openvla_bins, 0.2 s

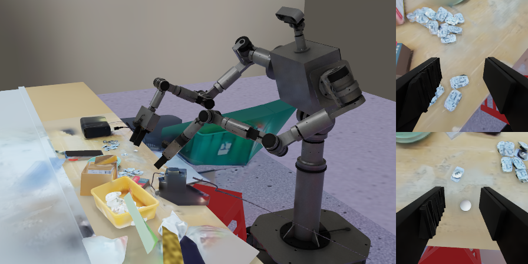R -295 44 2148, -47 88 4, -47 -29 83, 43. L -155 127 1919, -62 64 46, 34 -32 89, 52. Camera 831, 0 -94 -34

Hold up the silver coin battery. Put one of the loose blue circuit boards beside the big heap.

128 129 128 128 128 128 151 126 131 129 128 128 128 183
